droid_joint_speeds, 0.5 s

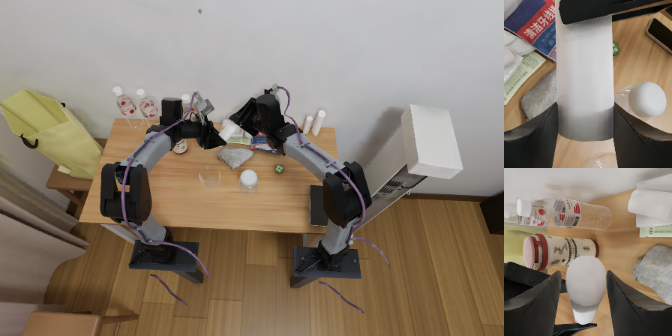R joints 34 103 81 -4 -4 58, 423 53 217, 71 56 -44, 1 -62 -78, 44. L joints -5 94 65 -12 58 17, 373 108 175, 32 -88 -35, -84 -43 32, 47. Camera -171 -13 977, 47 1 -88, 4 -100 1

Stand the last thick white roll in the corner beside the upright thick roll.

[0.00, 0.00, 0.00, -0.01, 0.02, -0.01, 1.00, 0.00, 0.00, 0.00, 0.00, 0.00, 0.00, 0.89]
